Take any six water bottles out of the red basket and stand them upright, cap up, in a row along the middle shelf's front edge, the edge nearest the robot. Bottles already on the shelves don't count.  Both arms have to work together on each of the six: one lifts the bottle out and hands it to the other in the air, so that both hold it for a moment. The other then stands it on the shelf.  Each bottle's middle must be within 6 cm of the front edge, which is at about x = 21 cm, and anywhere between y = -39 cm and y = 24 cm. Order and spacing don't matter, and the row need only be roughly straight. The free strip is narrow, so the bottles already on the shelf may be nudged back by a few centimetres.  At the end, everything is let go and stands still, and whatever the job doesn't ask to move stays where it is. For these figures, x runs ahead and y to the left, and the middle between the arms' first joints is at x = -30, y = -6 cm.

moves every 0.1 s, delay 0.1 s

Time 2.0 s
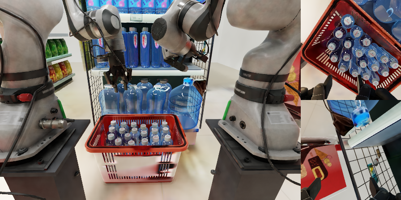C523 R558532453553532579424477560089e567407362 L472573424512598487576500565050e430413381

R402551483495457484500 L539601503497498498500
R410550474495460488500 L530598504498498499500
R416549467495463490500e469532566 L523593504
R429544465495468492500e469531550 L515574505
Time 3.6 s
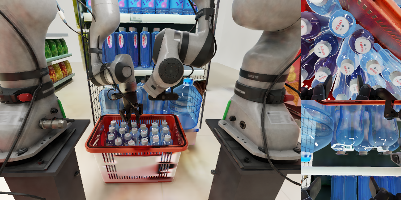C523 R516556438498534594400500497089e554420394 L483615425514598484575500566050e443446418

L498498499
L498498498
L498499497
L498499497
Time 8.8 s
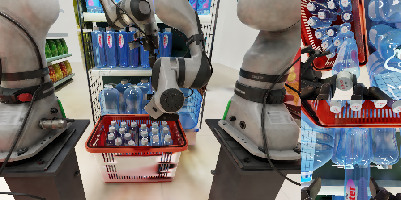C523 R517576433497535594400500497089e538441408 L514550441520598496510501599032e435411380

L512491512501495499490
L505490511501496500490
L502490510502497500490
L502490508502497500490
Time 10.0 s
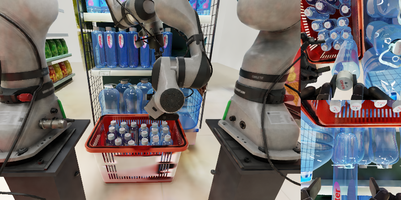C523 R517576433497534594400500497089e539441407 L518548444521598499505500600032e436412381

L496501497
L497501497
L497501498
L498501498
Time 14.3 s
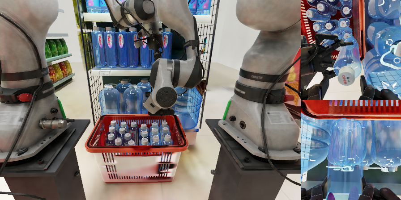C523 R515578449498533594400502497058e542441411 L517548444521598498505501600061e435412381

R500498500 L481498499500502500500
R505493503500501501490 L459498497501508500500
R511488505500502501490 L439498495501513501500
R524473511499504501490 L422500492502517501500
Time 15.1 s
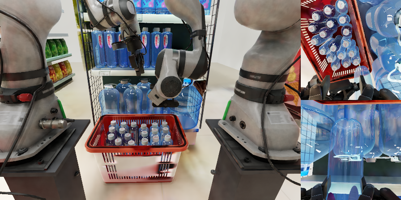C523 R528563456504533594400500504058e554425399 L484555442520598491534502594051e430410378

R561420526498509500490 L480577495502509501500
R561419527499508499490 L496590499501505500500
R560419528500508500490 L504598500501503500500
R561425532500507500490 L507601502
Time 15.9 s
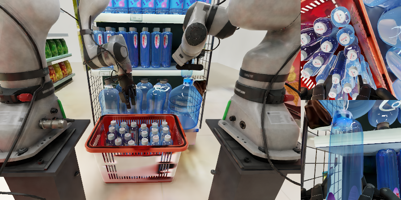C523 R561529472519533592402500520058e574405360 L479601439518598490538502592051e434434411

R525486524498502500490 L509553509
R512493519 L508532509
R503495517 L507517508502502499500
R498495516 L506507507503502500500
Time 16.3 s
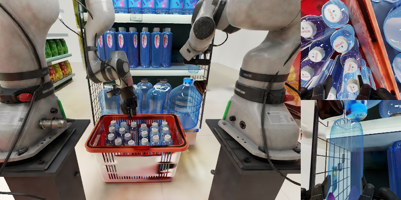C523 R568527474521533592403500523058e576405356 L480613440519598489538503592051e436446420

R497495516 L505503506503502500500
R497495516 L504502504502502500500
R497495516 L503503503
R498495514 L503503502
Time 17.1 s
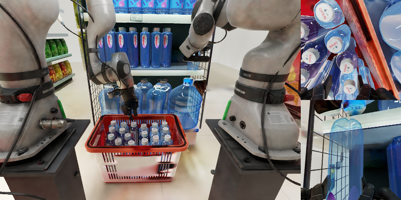C523 R567524479520534592402500522058e576405357 L481614441519598491541500591051e437447421

R499504499
hold
hold
hold
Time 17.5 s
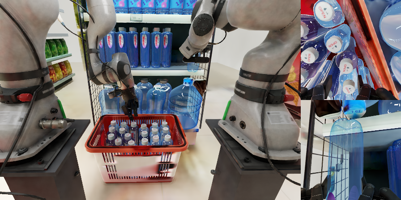C523 R567526478520535591402500522058e576405359 L481614441519598491540501592051e437448421

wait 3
R504498504 L498508500
R508498509 L497518501
R511498521501500499490 L497530502
R513499531 L498541502
R511502539 L500540502
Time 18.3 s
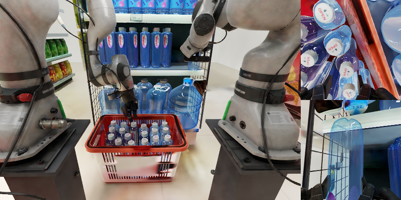C523 R569524482520534592402501521058e577405361 L480619441519598491539501592051e438452423

R508505544500500499490 L502536501
R506508542 L503525502
R504509540 L503514503
R503509532 L502506504502502500460
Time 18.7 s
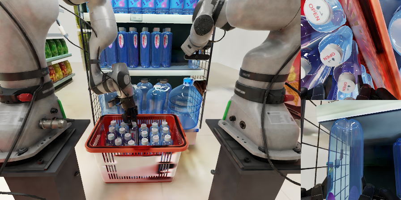C523 R572523494520533592402501521058e578406369 L480627441519598490538502593051e438460426

R502508525 L501502503502502500460
R501510516 L500501502501502500460
R500511508 L499501499500503500462
R500512503 L498502498500502500469
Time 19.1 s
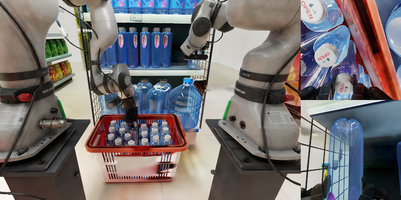C523 R572525500521533592402501521058e578407375 L481627442519598492538500593032e439461426

R500510501 L498502498500502500469
R500508500500500500514 L498502498500501500469
R500508500500500500514 L498502498
R500508499500500500514 L498495498
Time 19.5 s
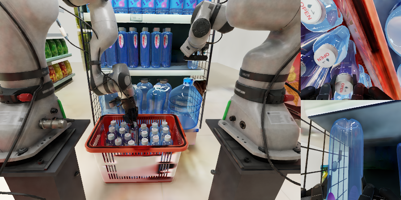C523 R572525501521532592402502521064e578407377 L481627442519598492540500592032e439461426

R500510498499500500507 L498488498
R500514487 L498470498
R500514480 L498452498
R496511463 L499430498
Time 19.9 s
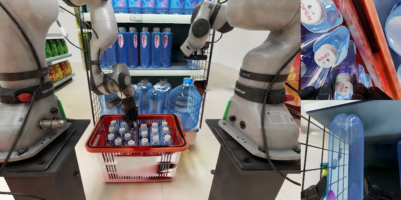C523 R572525500521532592402502521072e578407376 L480626442519598492540500592032e439457425

R491506449 L500412498
R481506431500499501500 L500400497
R473507418501498501500 L498395495
R466517414501496502518 L494395493
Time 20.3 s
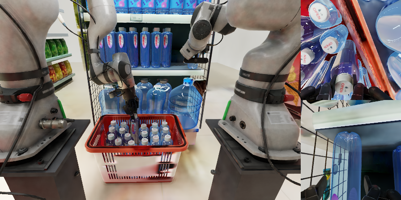C523 R568529488519535592402503519072e577406372 L482608444519598492541499591032e437443417

R463528416502495502518 L492398491
R462538422502495502515 L491400490
R461547428501495501505 L491402490
R459554433500495501500 L492403491
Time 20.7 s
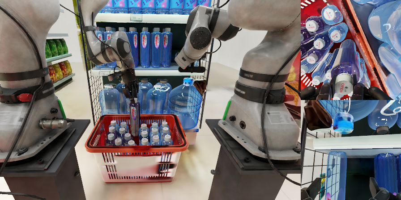C523 R555537466512533594401502512090e572407369 L482584444520598491542500591032e433424402

R457560437499494501500 L492404491
R454564440498494501500 L500408492501492502490
R451568442497495501500 L508412493501487502490
R447569447496496501500 L527429495502482502490
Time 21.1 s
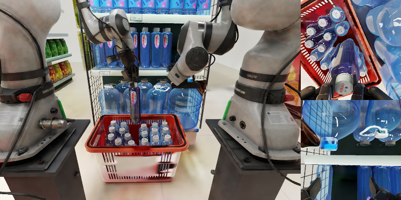C523 R538552448502531595400501502089e559415385 L485559444520597491537501593032e430412382

R442570451496496501500 L544445496502479502490
R444566459496498501500 L558464497501478501490
R448562465497499500500 L566477499500479501490
R461550473 L562484504500481501490
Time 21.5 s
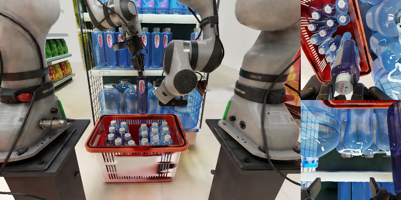C523 R521566438495533594400499495089e546427399 L498551441521598494521501598032e432409375

R473539480498503499500e462544516 L556489510501483500490
R489525487499503499500e475528506 L544491514502487500490
R499514493500503498500 L534492515502491499490
R505507495500503498500 L521492514502494499490
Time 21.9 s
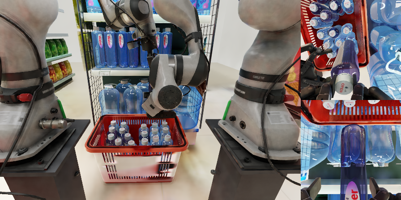C523 R513575434495534594400499495089e538438404 L512550440520598496510502600032e435411378

R508504496 L512490513502496499490
R508503496 L507489513503497500490
R508503495 L505488512503497500490
R506503495 L504487511503497500490
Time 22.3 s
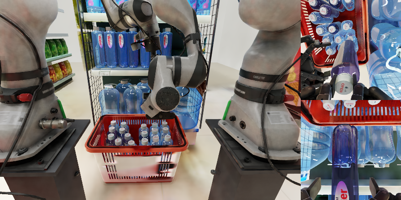C523 R514575434497534594400500497089e537439404 L514551441521598495509503600032e436412381

R504503496 L504487510503497500490
R502502498 L503488509503497500490
L501490506502498500490
L499493502
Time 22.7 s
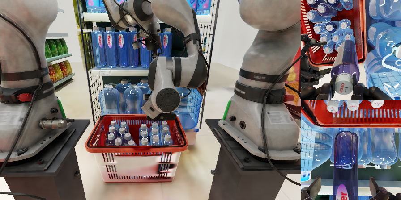C523 R515576433498535594400501497089e536439404 L515549444521598497506501600032e436412381

L497496500
L496498498
L496500497
L496501497
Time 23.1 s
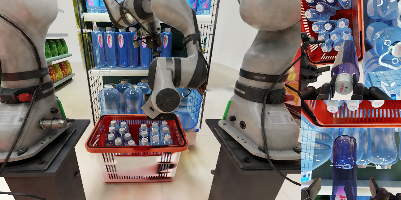C523 R515576433498535594400501498089e536440404 L516547445522598499506500600032e435412380

L496502496
L496501497
L497501498
hold
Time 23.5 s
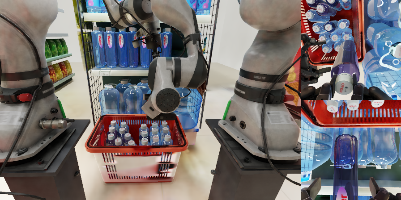C523 R515576433498535594400501498089e536440404 L515548444521598498506501600032e435411380

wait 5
R499500509
R497500519
R497500534499499499500
R496500545498499498500
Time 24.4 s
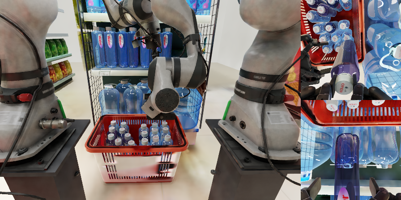C523 R514576436498533594400500498089e537440405 L514548444521598498506501600032e435411379

R497501544497499497500
R497499538497499497500
R496497524497498497460
R495497511497497498460
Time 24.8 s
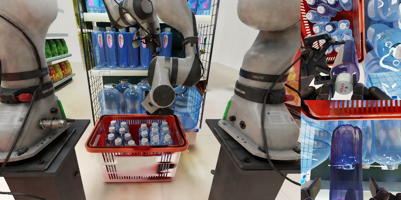C523 R515577448501534594400501501086e540439408 L514548444521598498506501600032e435411379

R494497504498496498460
R494497501498496498460
R495497501498496498460
R496497501498497498460
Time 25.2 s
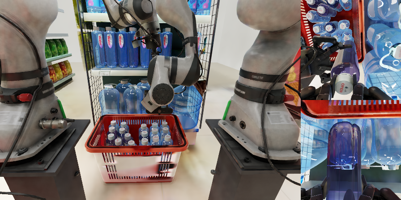C523 R514577448500534594400501500058e541439408 L514548444521598498506501600032e435411379

R497497501498497498460
R497497501499497498460 L502500498
R498496500499497498490 L503499498
R498496500 L503500498
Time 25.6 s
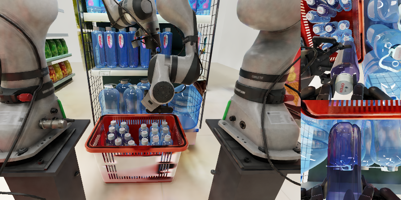C523 R514577449499536593400502498058e542437407 L514548444521598498505501600032e435411379

R498496500 L503500498
R497497500 L503500498
R497497500 L503500497
R496498500 L503501497
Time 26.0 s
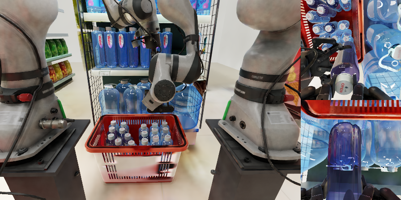C523 R515576449499537593400503497058e543437407 L514548444521598498505501600032e435411379

R496498500 L503501498
R496498500 L503501498
R496498500 L503501498
R497498501 L503501498
R497498501 L502501499
R497498501 L502501499
R497498501 L502501499500500500529
R497498501 L502501499500500500529
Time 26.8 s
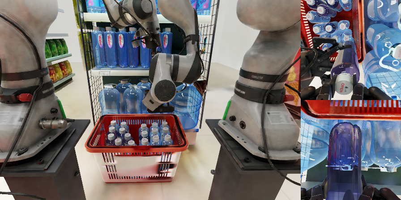C523 R514576449498537593400503497058e543437407 L514548444521598498506500600032e435411379

R497498501 L502501499500500500529
R502498501 L498502501500499500520
R508499502501504501490 L492504504500498501512
R510500501501504501490 L489504506499497501500
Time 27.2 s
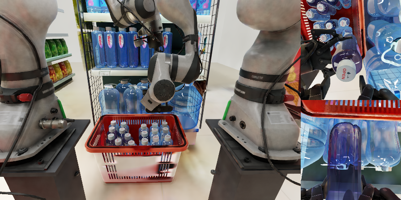C523 R511576448496536593400504494058e542437407 L517547442521598498508500600061e436411379

R510500501501504501490 L490504506499497501500
R509500501501504501490 L492504504
R507500501501503501490 L495504501
R505501500 L498504498
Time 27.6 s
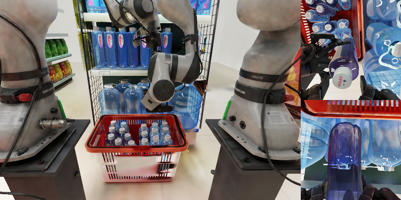C523 R513576449498536593400504497058e542437407 L515547445521598499506500600061e435411379

R503501500 L499503497
R501502499 L500502498
R501502499
R500502498
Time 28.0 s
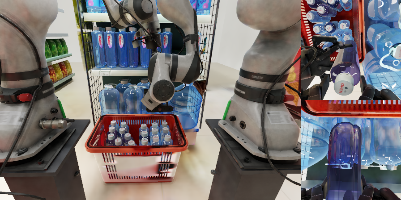C523 R514575449499535593400503498058e542437407 L514548444521598498506501600061e435411380

R500502498
L490499499501502500500
L480499499501503500500
R503493502 L458499497501511500500
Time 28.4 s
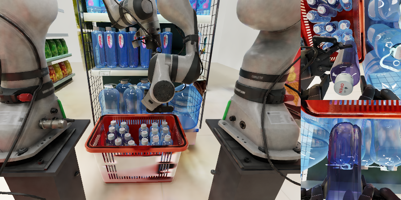C523 R514576449499536593400503498058e542437407 L513549444520598497506501600061e435411379

R507485506 L439497496501518499500
R517466513500501501490 L425494488501525499500
R527448519 L418492480502528499500
R538429526499502502490 L417491466502531499490
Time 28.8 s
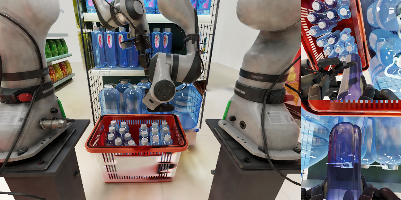C523 R516573451500535594400503499058e546432404 L496550442520598492525503597061e431409374

R546415529499503501490 L417491455503533499490
R551406531500502500490 L425508452503534499493
R552403530501501499490 L432524454504535499500
R552407531 L455550468503527498500
